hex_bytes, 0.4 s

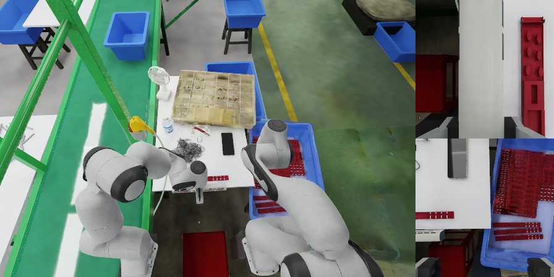R 258 920 431, 0 100 -2, 100 0 4, 78. L -39 1161 369, 0 100 -1, -6 1 100, 31. Camera 1217, 1 86 51, 100 -1 0

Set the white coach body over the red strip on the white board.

8008008008008008000008048027FD800800800B8A
